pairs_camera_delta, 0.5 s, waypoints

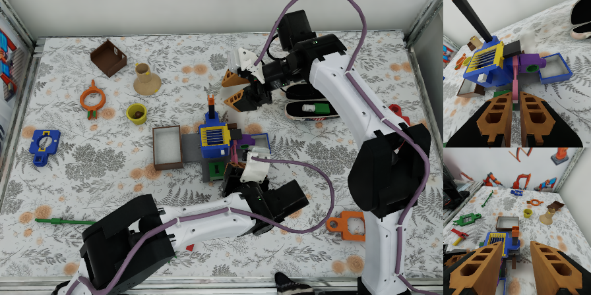R 15 -120 770, -87 26 41, -11 -92 37, 39. L 33 46 835, -24 -54 80, 94 9 34, 6. Camera 845, -1 -42 -91

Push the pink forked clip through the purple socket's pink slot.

R: position x=-9 y=+15 z=+25 rotation rx=-1.6 ry=+6.3 rz=-2.4 grip=+1 | L: position x=+0 y=+0 z=+0 rotation rx=-0.1 ry=+0.1 rz=+0.0 grip=-6
